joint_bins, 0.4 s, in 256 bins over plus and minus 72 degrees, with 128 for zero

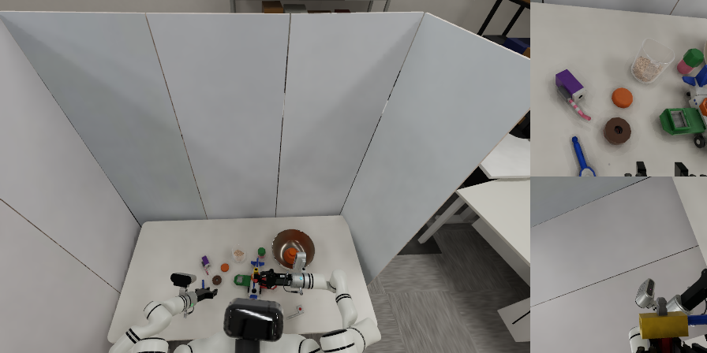R joints 15 104 -101 -60 -46 -88 -182, 276 -30 296, 4 99 13, -30 14 -95, 17. L joints 4 -84 120 120 139 50 -207, 296 174 112, 46 -39 -80, -30 -91 28, 35. Camera -84 -34 1295, 66 -4 -75, -4 -100 1

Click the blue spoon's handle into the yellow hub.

128 128 128 128 128 128 128 0 114 101 127 122 161 177 99 153
